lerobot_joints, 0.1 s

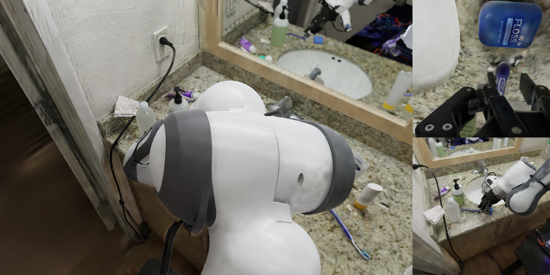R joints -1 25 41 -141 18 191 -44, 457 384 33, 29 45 -85, -84 54 0, 36. Camera 3 -1 813, 55 33 -76, 51 -86 -1
{"j1.pos": -0.7, "j2.pos": 24.6, "j3.pos": 40.8, "j4.pos": -140.8, "j5.pos": 17.9, "j6.pos": 190.8, "j7.pos": -44.2, "grip.pos": 40}

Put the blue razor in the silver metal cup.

{"j1.pos": 3.7, "j2.pos": 27.9, "j3.pos": 36.9, "j4.pos": -137.8, "j5.pos": 18.2, "j6.pos": 191.9, "j7.pos": -44.9, "grip.pos": 40}
